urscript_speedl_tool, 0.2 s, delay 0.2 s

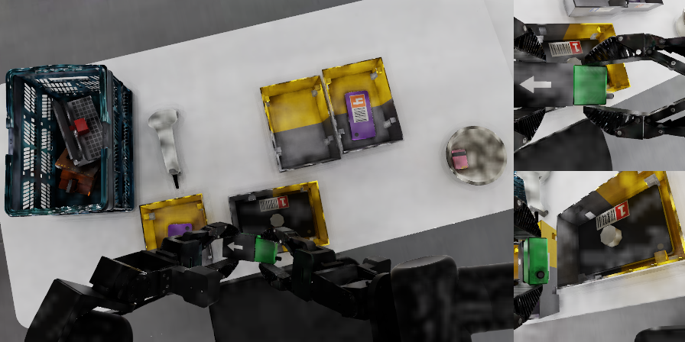R 15 717 -77, -58 79 18, -6 18 -98, 50. L -55 732 -70, 61 78 11, -5 18 -98, 52. Camera 853, -1 99 12, 100 1 0

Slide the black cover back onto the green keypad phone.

speedl(in_tool([0.000, 0.000, 0.000, 0.00, 0.01, 0.00]), a=5) # right
rq_move(235) # right
speedl(in_tool([0.001, 0.003, -0.001, 0.00, 0.00, 0.00]), a=5) # left
rq_move(228) # left
